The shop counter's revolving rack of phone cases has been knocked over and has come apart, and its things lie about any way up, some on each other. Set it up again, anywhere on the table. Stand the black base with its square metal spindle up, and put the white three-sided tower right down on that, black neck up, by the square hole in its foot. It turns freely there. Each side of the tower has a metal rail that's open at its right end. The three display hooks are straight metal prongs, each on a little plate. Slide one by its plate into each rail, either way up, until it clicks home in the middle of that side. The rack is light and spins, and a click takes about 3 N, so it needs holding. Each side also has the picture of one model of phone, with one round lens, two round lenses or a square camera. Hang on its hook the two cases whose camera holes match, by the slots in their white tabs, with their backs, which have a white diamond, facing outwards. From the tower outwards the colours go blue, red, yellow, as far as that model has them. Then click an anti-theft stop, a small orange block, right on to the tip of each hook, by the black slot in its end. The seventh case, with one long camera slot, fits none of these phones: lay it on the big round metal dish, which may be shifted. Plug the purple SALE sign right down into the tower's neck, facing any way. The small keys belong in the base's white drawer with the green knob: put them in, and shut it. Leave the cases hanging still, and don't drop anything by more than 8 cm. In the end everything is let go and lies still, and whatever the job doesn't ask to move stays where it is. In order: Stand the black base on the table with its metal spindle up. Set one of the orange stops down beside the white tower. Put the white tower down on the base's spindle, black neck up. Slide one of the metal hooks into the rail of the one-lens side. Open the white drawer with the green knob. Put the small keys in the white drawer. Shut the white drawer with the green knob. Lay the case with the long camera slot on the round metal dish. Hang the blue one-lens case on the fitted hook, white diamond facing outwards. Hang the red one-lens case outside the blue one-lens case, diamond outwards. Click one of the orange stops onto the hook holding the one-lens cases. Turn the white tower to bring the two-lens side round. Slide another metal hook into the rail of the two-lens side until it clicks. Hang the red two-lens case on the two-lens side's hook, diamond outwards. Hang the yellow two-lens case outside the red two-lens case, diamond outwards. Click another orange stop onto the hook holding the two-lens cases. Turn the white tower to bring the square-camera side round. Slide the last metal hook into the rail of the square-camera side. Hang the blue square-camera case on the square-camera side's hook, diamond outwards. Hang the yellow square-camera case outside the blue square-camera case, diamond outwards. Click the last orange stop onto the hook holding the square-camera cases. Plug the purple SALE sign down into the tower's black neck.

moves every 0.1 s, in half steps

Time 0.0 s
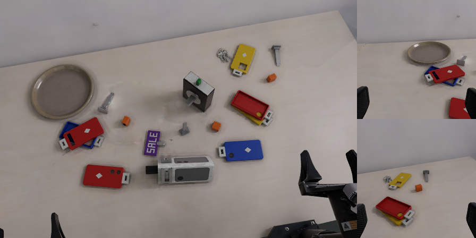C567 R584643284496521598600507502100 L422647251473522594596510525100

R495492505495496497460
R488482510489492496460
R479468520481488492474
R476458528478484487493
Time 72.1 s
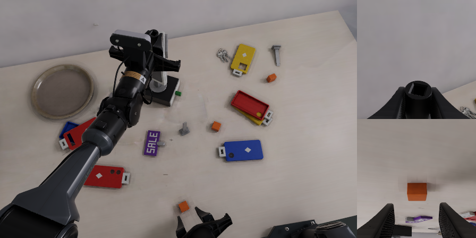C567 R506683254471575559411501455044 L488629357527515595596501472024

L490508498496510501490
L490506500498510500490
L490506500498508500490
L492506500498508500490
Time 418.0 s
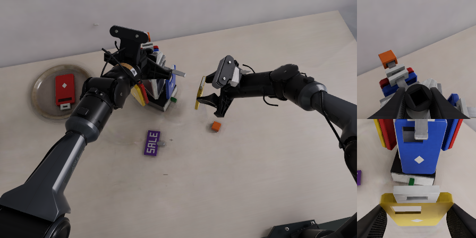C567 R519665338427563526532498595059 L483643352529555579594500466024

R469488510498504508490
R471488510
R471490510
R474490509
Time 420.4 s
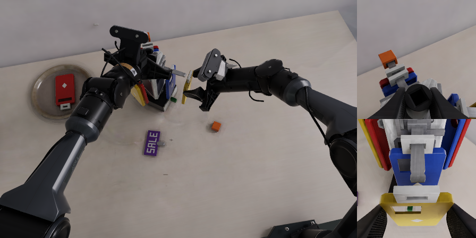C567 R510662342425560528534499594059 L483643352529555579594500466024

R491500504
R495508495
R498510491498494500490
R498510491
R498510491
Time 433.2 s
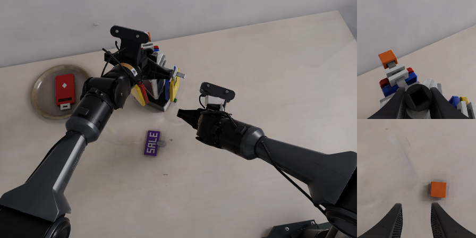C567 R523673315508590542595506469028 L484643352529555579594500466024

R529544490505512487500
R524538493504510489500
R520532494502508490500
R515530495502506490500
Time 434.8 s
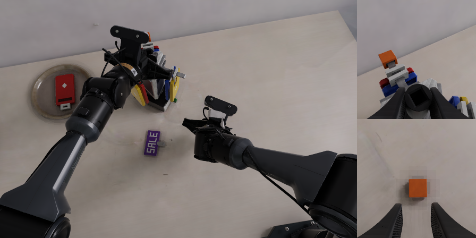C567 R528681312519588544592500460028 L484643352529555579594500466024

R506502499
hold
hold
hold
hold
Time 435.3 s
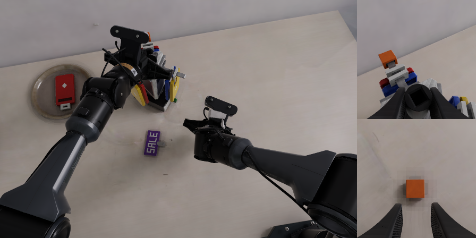C567 R529682312520588544592499460028 L484643352529555579594500466024

R502512511500500500518
R506526520502500500518
R505532524502500502508
R505532526
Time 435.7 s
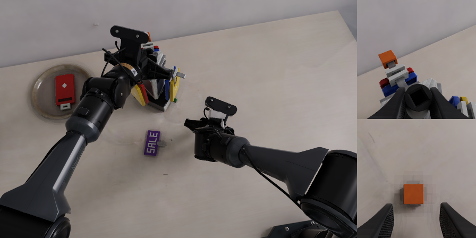C567 R530685314521587544592498460045 L484643352529555579594500466024

R500522518
R499520516
R499518514
R499520514
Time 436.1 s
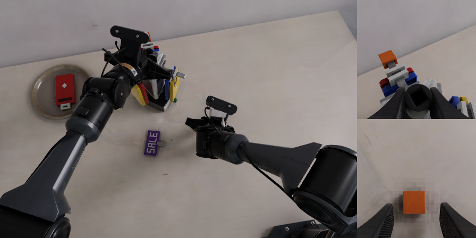C567 R531688316521587544592498460045 L484643352529555579594500466024

R498514510
R498512510
R500514512
R500516512
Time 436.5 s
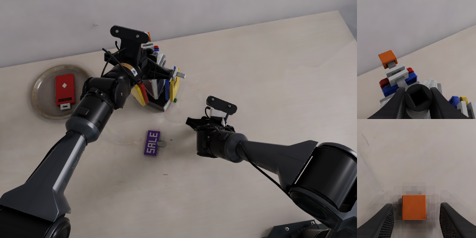C567 R531690317521587544592498460045 L484643352529555579594500466024

R500516512
R498510510
R496506507
R497504505
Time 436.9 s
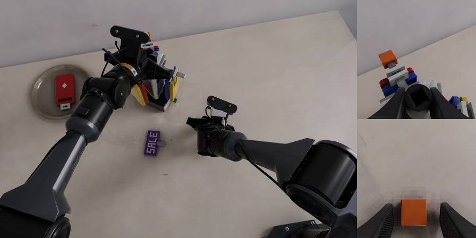C567 R532692318521587544592498460045 L484643352529555579594500466024

R495504505
R495502505
R497502504
hold
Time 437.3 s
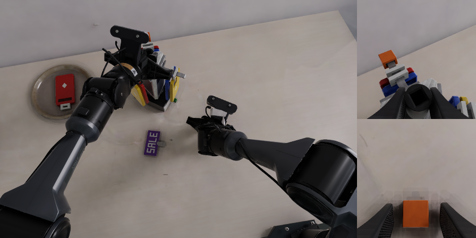C567 R531692318520587544592500460045 L484643352529555579594500466024

hold
hold
hold
R500500500500500500460
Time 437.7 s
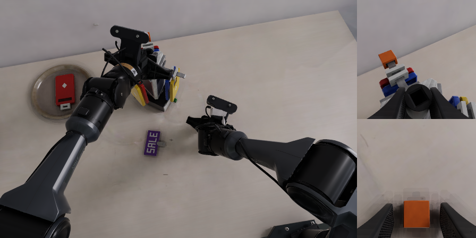C567 R531692318519588544592500460038 L484643352529555579594500466024

R500500500500500500460
R500500500500500500470
R500500500500500500477
R500500500500500500477
R500500500500500500477
R500484498
R500470498
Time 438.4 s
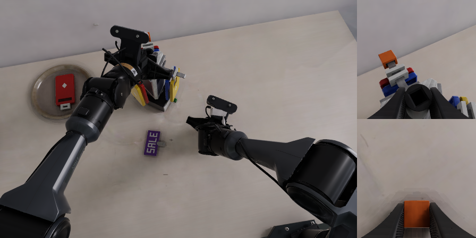C567 R531692318519588544592500460023 L484643352529555579594500466024

R500448498
R502430498
R498410502500498500490
R495400505498496502490
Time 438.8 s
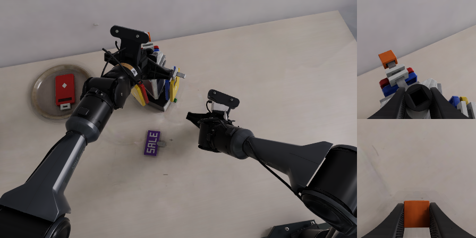C567 R531682318519588544592500461023 L484643352529555579594500466024

R480388516495484505490
R468382526492472509490
R462388533492460511490
R462398535494454511490
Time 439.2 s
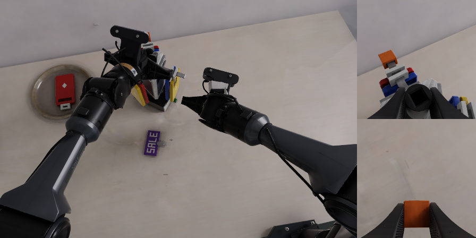C567 R526665324507590543597504476023 L484643352529555579594500466024

R466414534496450507490
R471422531498448508490
R476430528501448506490
R480436527503448505490
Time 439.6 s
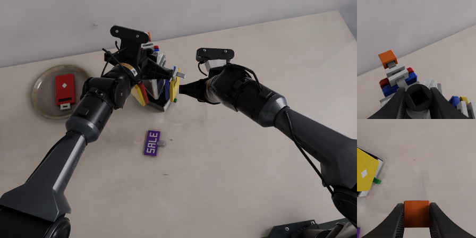C567 R522655330493591541600506503023 L484643352529555579594500466024

R485442525505448503490
R487446522505448503490
R492454519507446504490
R495460513508446502490
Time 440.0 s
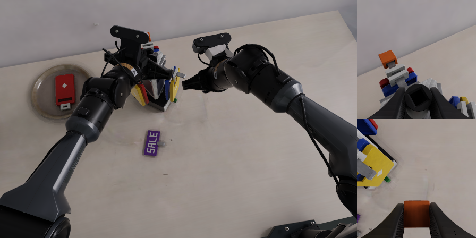C567 R522650335481591538595506532023 L484643352529555579594500466024

R498470508508446502490
R501472506508448502490
R504478503510448502490
R504482499509448504490
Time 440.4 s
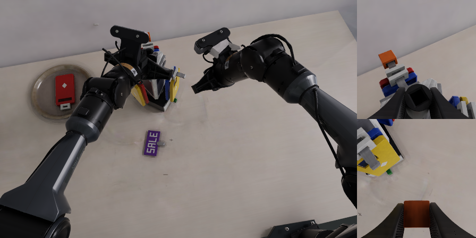C567 R524650337472590533582504557023 L484643352529555579594500466024

R506488493509446504490
R506496491509446504490
R502500488509448504490
R501504486509448506490
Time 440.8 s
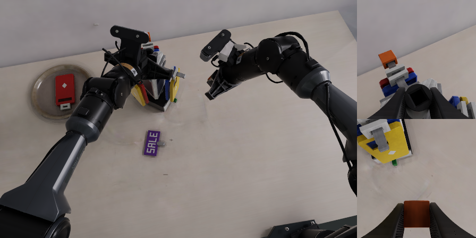C567 R526651337464589528565503576023 L484643352529555579594500466024

R493508484511448508490
R486512487510448510490
R466510495508458510490
R453506500505468507490
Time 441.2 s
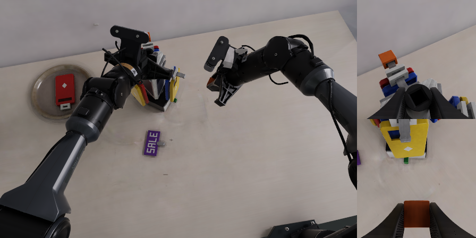C567 R525654337453586520540500592023 L484643352529555579594500466024

R448498504503478507490
R456490503503484507490
R459488500501490504490
R461488500501494504490
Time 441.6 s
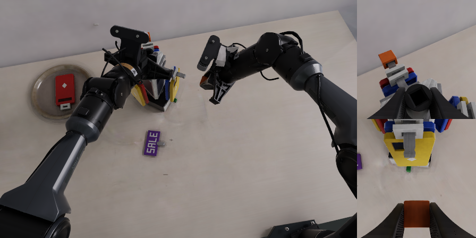C567 R520655339451585518534499594023 L484643352529555579594500466024

R463488501
R467488499
R471488500
R471488500
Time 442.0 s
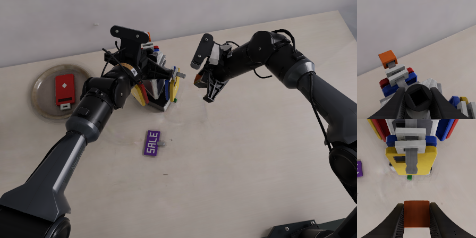C567 R516655340450585518534499594023 L484643352529555579594500466024

R471490500
R476490497
R482492496
R487492493
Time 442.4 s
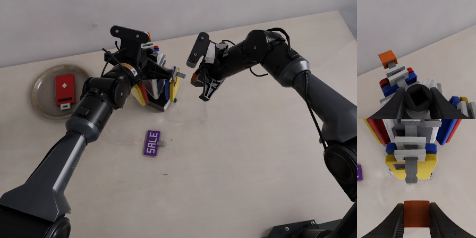C567 R515655340450585518534499594023 L484643352529555579594500466024

R489490494
R489490494
R489490494
R491492494
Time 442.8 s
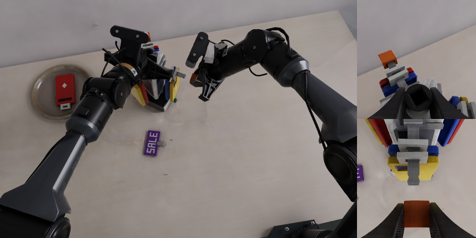C567 R514654340450585518533499594023 L484643352529555579594500466024

R493494496
R496496499
R498496500
hold
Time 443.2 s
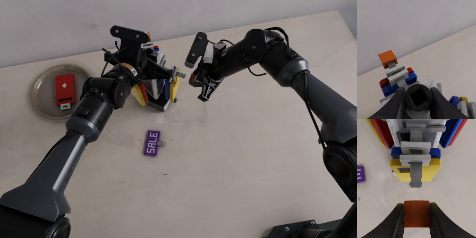C567 R513654340450585518532499595024 L484643352529555579594500466024

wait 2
R489496502500502502490
R479494504501502504490
R481496504
R487500503
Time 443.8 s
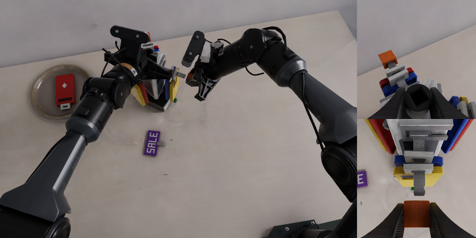C567 R511653340449584518532500595024 L484643352529555579594500466024

R491504506
R490504508
R486502509
R484502509
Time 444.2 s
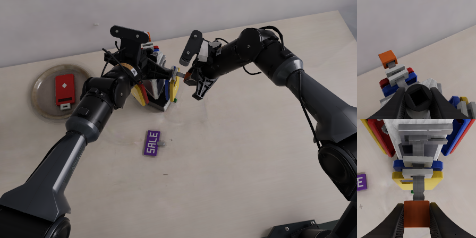C567 R510653340448584518533500594024 L484643352529555579594500466024

R482502508
R487500505
R487500505
R481500504
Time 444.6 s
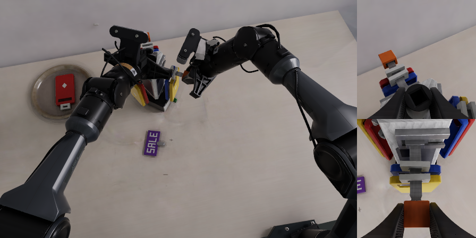C567 R509653341449584518534500594024 L483643352529555579594500466024

R481500504
R483500503
R487500501
R492500500
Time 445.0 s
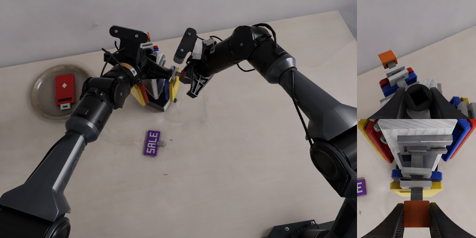C567 R507653342449584518533500594024 L483643352529555579594499466024

R495502503
R495502503
R496502501
R496502501
R496502501
R496500501
R496500501
R496500499
R496498499
R496498499
R496498499500500500518 L500500500500502500538
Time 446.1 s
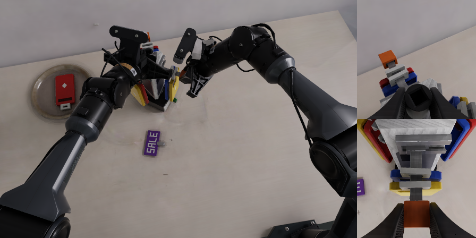C567 R507653342449584518533499594025 L483643352529555579594500466027

R496498499500500500518 L500500500500502500538
R498498500500500500514 L500500500500500500530
R509500504 L498500500498498498510
R515500507
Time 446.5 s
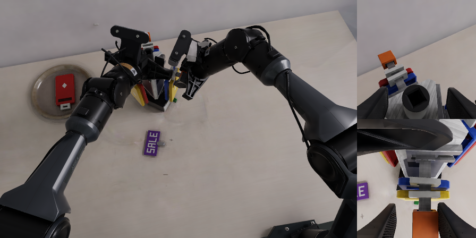C567 R504653341448584518532499595040 L484643352529554579594500465060

R515500507
R513500505
R516494499 L494492489
R521486496 L492486478
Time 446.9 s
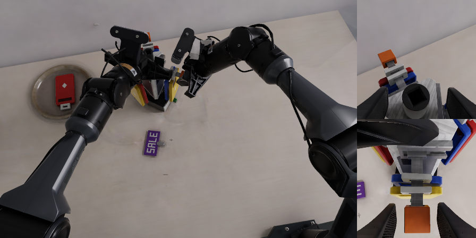C567 R506653342448584519533499594040 L484643352529555579594500465060

R524478491 L487476465
R525468487 L483464456
R526456483 L479460445500498500500
R528452481 L475462435
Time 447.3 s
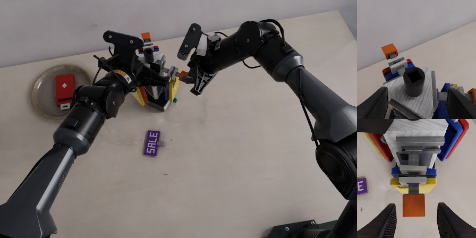C567 R509649342449584519534500594040 L482639345529555578594499466060

R522466484 L480492428492498500500
R513478488 L485522425487498501500
R506488493 L490536432485498501500
R505490495 L493552437481496502500
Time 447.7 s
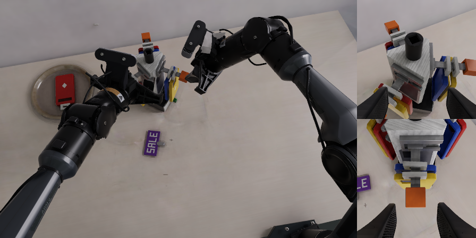C567 R511646340448584518533500594040 L478641332527561574595497468060

R505490495 L498556442482496500500
R503490495 L498562442482496500500
R503490496 L498544459487498501500
R503494496 L499544463487496501500
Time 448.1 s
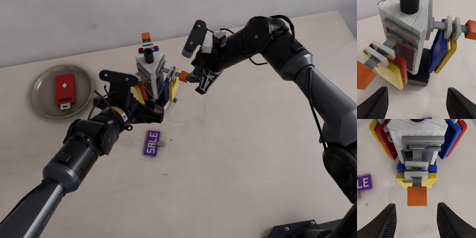C567 R511645340448584518533500594040 L478652324525569568595495470060

L499548463485496501500
L501562457484494501500
L501548465487496501500
L503554468485494501500
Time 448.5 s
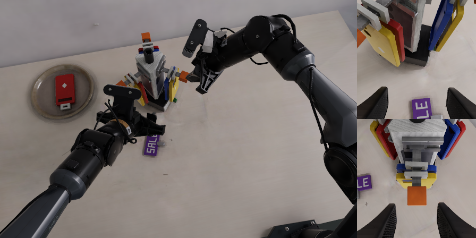C567 R512644340448584518533500594040 L478660317522575562596493474060

L505562468485494501500
L505572464481494502500
L504562470485496503500
L506552481487496501500
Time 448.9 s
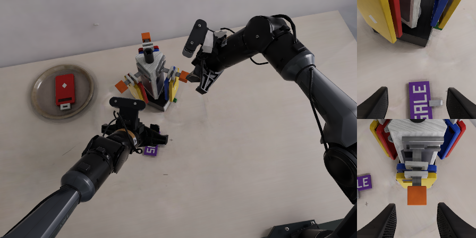C567 R512644340449584518533500594040 L478670312519581555597492477060

L507546487490496500500
L508544489492496500500
L508538491494496501500
L508532493496496501500
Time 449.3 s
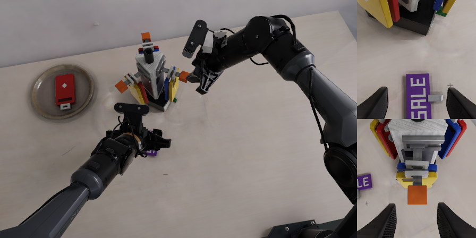C567 R512645340449584518533500594040 L480676310518584552598491481060

L505526495496498501500
L505524495
L505522495496498501500
L507520495
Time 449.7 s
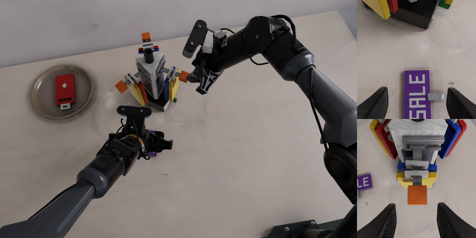C567 R512645340449584518533500594040 L480680309516585550598492482060

L505520495
L505514497
L502508498
L502506498
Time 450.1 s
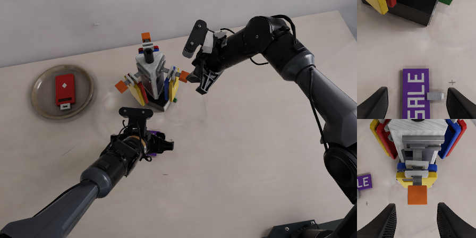C567 R512645340449584518533500594040 L481681309516585550598492483060

L500504498
L500504498
L500504498
L500504498
L500504498
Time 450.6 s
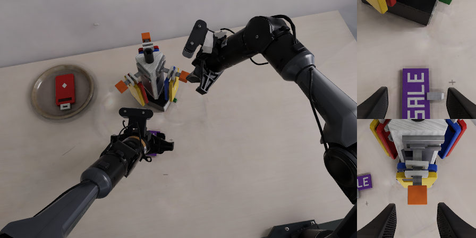C567 R512645340449584518533500594040 L481682309516585550598492483060

hold
hold
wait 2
L502516509498498500500
L503530515
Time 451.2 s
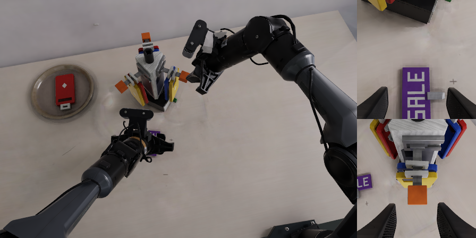C567 R512645340449584518533500594040 L481684309516586549598492483060

L506536522500496500500
L507530524
L506514522
L506510520
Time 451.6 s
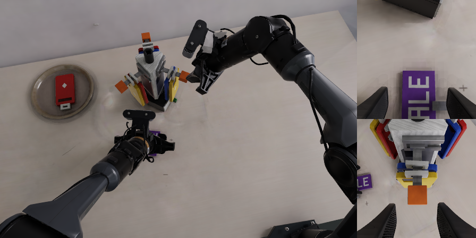C567 R512645340449584518533500594040 L481690311514586548598493484060

L506508520
L506510520
L503504517
L503502517
